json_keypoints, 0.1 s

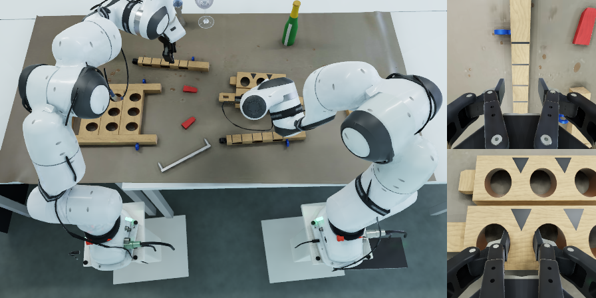R 459 -117 29, 58 -5 -81, -8 -100 0, 33. L 639 198 70, 0 0 -100, -99 11 0, 52. Camera -228 -16 1160, 39 1 -92, -1 -100 -2
{"right": {"points": [389.2, -111.1, 126.8, 460.9, -91.0, 29.1, 456.5, -143.8, 29.3]}, "left": {"points": [638.9, 197.6, 190.2, 603.2, 201.5, 70.2, 674.8, 193.5, 70.3]}}

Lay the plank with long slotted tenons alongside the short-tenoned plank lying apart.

{"right": {"points": [394.3, -111.1, 119.0, 464.5, -107.3, 21.2, 462.8, -127.4, 21.3]}, "left": {"points": [638.8, 197.7, 190.3, 603.0, 201.7, 70.3, 675.0, 193.6, 70.4]}}
